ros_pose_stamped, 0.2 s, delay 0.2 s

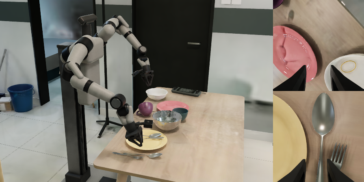R 476 -385 75, 39 23 -89, 20 -97 -16, 26. L 295 303 141, 30 -33 -90, -61 66 -44, 30. Camera 921 -1650 840, -32 88 -34, 94 35 0
right_pose: {position: {x: 0.4764, y: -0.3854, z: 0.0745}, orientation: {x: -0.969, y: -0.083, z: -0.212, w: 0.099}}
right_gripper: {position: 0.0263}
left_pose: {position: {x: 0.2951, y: 0.3026, z: 0.1409}, orientation: {x: -0.356, y: 0.906, z: -0.212, w: 0.084}}
left_gripper: {position: 0.0304}

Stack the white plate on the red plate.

right_pose: {position: {x: 0.4764, y: -0.3854, z: 0.0745}, orientation: {x: -0.968, y: -0.084, z: -0.213, w: 0.099}}
right_gripper: {position: 0.0270}
left_pose: {position: {x: 0.2576, y: 0.4142, z: 0.1328}, orientation: {x: -0.395, y: 0.895, z: -0.189, w: 0.081}}
left_gripper: {position: 0.0355}
